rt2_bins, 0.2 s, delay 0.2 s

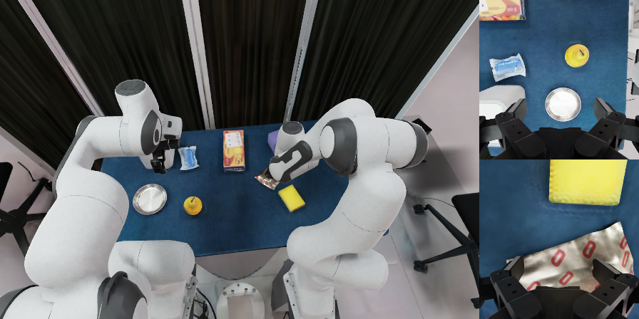R 434 -189 15, 0 0 -100, -49 87 0, 85. L 333 243 312, 1 -1 -100, -100 0 -1, 85. Camera -159 3 1097, 53 -1 -85, -2 -100 0

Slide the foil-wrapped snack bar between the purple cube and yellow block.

0 129 124 128 128 128 124 0 128 128 128 128 128 128 0
